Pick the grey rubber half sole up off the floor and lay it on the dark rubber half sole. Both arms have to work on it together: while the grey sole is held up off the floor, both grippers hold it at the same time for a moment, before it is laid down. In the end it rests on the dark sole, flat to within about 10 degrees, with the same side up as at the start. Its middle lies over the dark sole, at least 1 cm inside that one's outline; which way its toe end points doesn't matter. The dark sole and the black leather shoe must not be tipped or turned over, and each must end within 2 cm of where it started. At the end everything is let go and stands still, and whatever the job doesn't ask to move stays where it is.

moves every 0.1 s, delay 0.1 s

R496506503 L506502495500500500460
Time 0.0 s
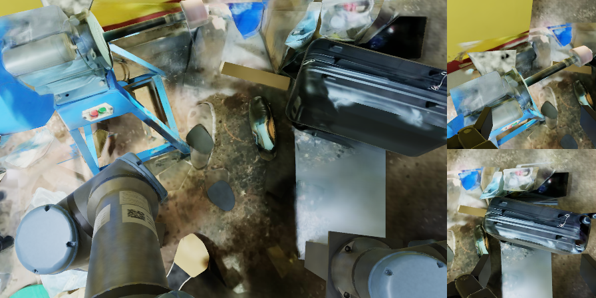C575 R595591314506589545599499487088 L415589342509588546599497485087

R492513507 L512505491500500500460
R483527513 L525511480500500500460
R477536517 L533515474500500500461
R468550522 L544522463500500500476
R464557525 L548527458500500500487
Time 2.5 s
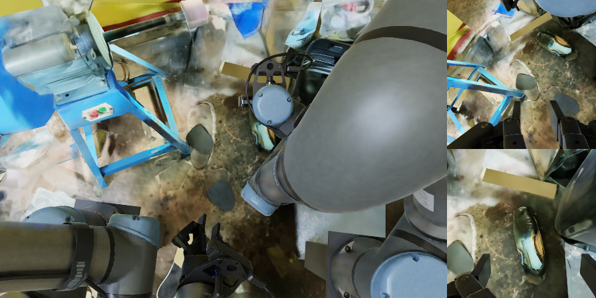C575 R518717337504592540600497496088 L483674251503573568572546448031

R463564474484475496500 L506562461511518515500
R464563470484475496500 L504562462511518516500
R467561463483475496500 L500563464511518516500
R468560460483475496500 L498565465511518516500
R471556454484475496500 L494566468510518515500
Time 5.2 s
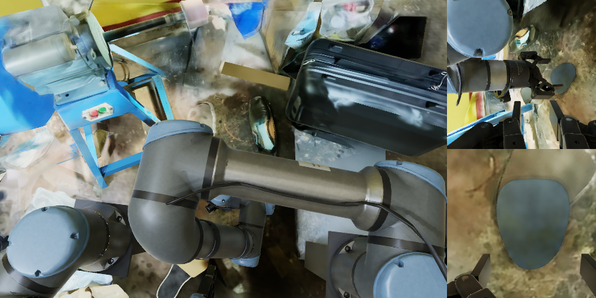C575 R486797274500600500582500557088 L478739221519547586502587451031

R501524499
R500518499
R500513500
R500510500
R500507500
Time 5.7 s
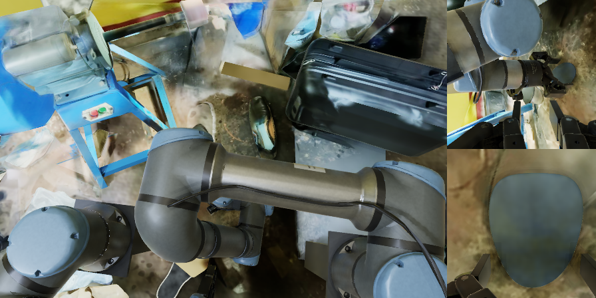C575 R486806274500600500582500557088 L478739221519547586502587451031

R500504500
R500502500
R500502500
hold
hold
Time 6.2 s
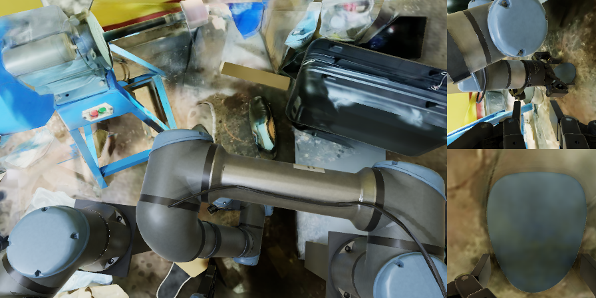C575 R486808274500600500582500557088 L478739221519547586502587451031

hold
hold
R500500500500501499494 L499501500
R500500500500501499494
R500500500500501500495 L497503501
L497503502
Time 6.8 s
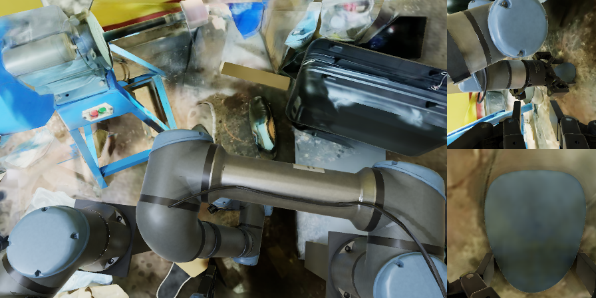C575 R486808274501600500582499557082 L478739221519547586502587451031

R499499500500500501460 L496505504
R501500500500500500460 L495504506
R501500500500500500460 L496505507
R501500500500500499460 L497504507
R501500500500500499460 L498504508
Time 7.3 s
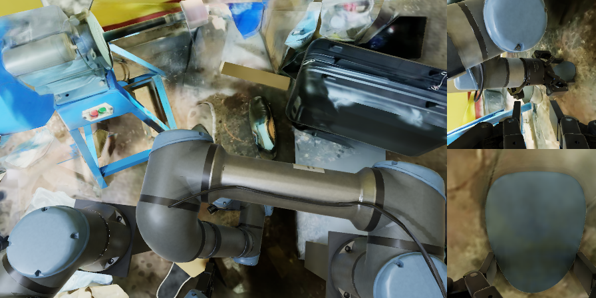C575 R486808274500600500582500557078 L477741223519548586502587451031

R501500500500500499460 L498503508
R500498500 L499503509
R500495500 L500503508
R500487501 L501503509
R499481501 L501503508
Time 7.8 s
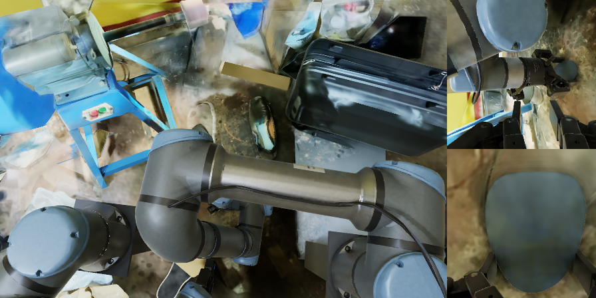C575 R486807274501600500582499557077 L477743226519548586502587451031

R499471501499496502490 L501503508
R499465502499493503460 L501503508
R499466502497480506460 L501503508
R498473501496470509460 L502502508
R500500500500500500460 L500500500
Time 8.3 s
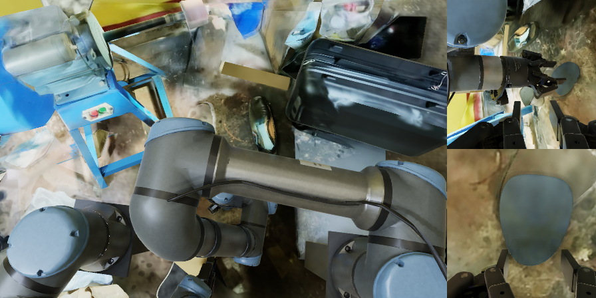C575 R486794274497600498573504568052 L478744230519548586502587451031

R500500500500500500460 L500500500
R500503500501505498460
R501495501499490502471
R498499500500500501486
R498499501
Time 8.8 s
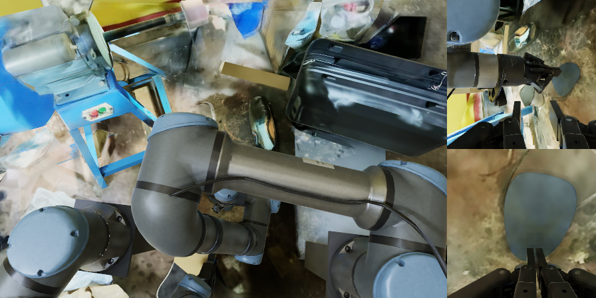C575 R487794274496600497569505573002 L478744230519548586502587451031

R498499500
hold
hold
R500501500500502500540
R500502500500503499540
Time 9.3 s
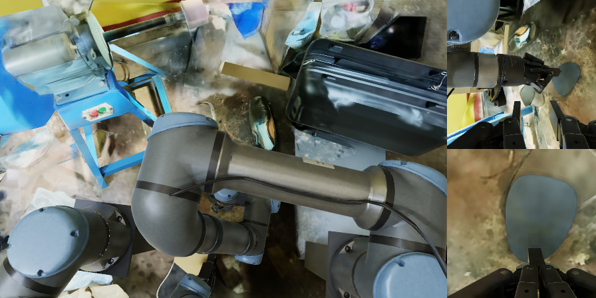C575 R486794274495600497569506572001 L478744230519547586502587451031

R499503500501507499540
R498504500501508498540
R498505500502510498540
R498506500501510498540
R498505500502510498539
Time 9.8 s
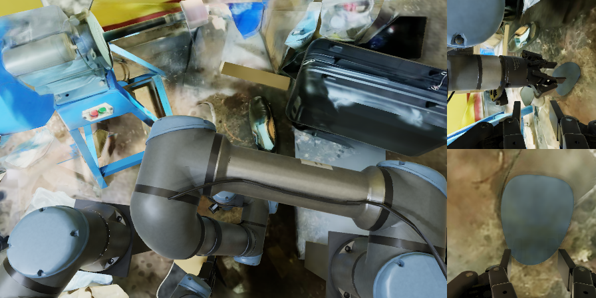C575 R486795274498600498577503564055 L478744230519547586502587451031

R498504500501508498527
R499503500501505499516
R499502501500503500500
hold
hold
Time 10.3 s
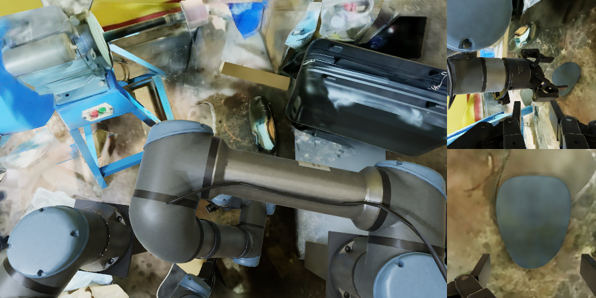C575 R486797274499600500582501557088 L478744230519547586502587451031

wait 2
R499504500
R499509500
R499515500
R499519500
R500519500
R500517500
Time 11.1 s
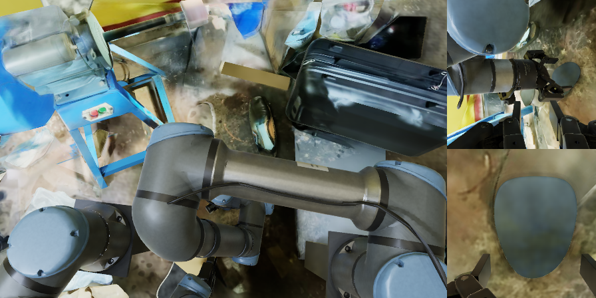C575 R485802274499600500583501556088 L478744230519547586502587451031

R501513500
R500510500
R501507500
R500504500
R500503500
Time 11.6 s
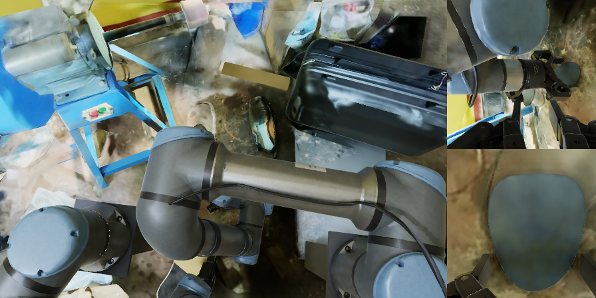C575 R485807274499600500583501556088 L478744230519547586502587451031

hold
hold
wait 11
R500500500500500499494
R500501500500500499494
R500501500500500500495
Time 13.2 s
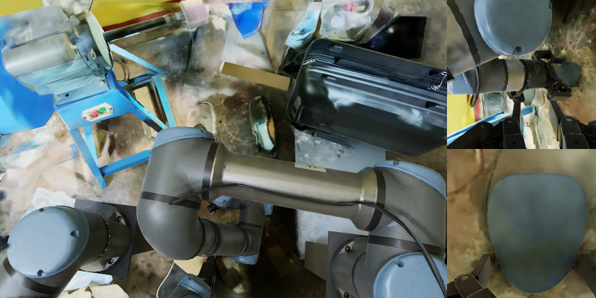C575 R486808274500600500583500556085 L478744230519547586502587451031

R498500500
R500500500500500500460
R502500500500500499460
R501500500500500499460
R500500500500500500460
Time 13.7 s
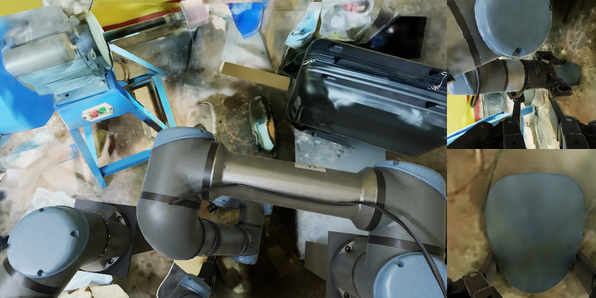C575 R485808274500600500583500556079 L478744230519547586502587451031

R500500500500500500460
R500500500500500500460
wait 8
R500498500 L500500499
R500495500 L499500499
R500487500
R499481500 L500501498
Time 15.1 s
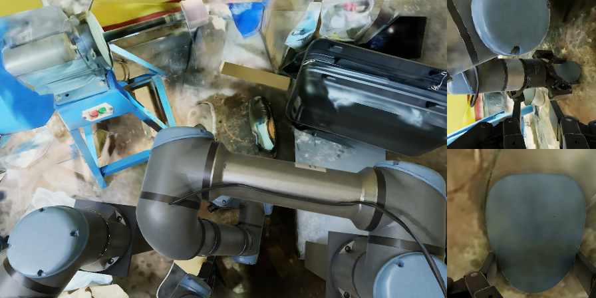C575 R486807274500600500583500556078 L478744230519547586502587452031

R499470500500498501490 L502501501
R499463501500495502490 L503501504
R498464500498482506490 L503501507
R498473500496470509490 L502501507
R499479499495462511490 L502501507
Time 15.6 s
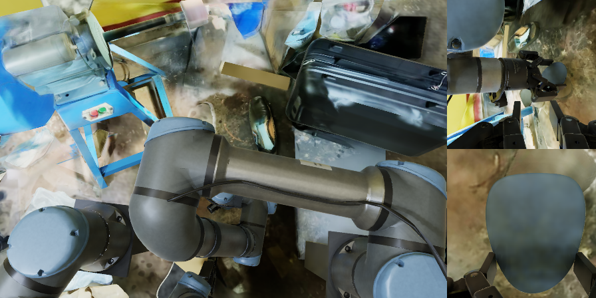C575 R486794274497600498575504566078 L479745231519548586502587451031

R499479499496461511490 L502501507
R500479498496462511490 L501501508
R499479498495461511490 L502502507
R500479497495462511490 L502502507
R500479496495462511490 L502502507
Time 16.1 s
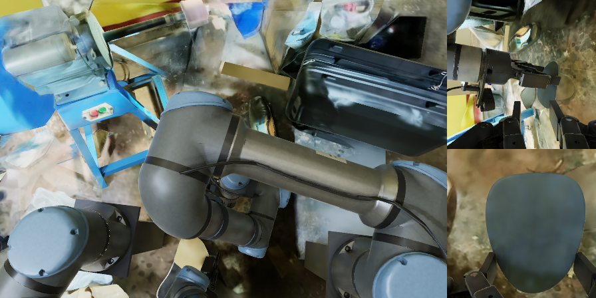C575 R486785273485598485522518596078 L480745234519548586502587451031

R501480494496462511490 L502502507
R500480494495462511490 L501502508
R500480493496461511490 L502502507
R500480493495462511490 L502502507
R500481492496462511490 L502502507
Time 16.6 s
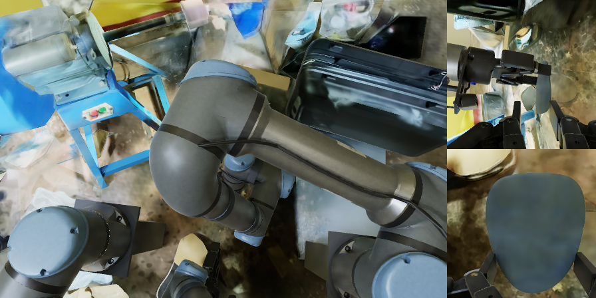C575 R487776270483593468460524589078 L481746237519548586502587451031

R501481491495462511490 L501502507
R500482490496461512490 L501502507
R500482490495461512490 L501502507
R498484490496465510490 L501502507
R498486491496469509490 L501502506
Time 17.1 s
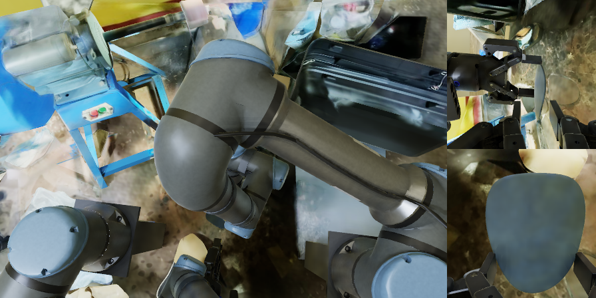C575 R488769265492588453414518548078 L482747240519548586502587451031

R498489492497476507490 L500502505
R498491493498480507490 L500502504
R497494495499487504490 L500502503
R498495496499491503490
R498497498499496501490
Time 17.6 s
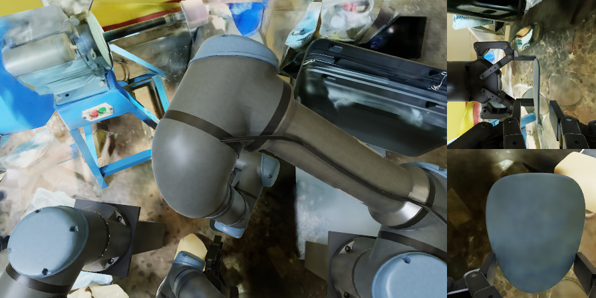C575 R488765262500586448402510516078 L482748241519548586502587451031

R498498499
hold
hold
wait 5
L502504505500500500490
L504509511500500500490
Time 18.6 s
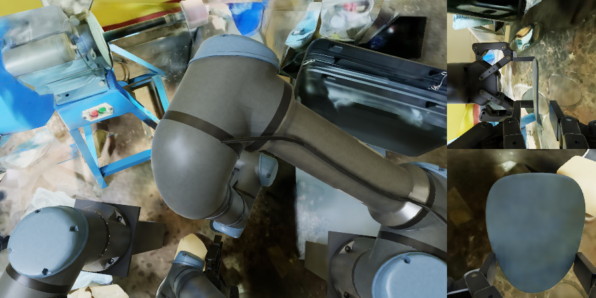C575 R488764262501585448401510514078 L482748242519547586502587451031

L505514518500500500491
L505515521
L504512518
L503508513
L502504506
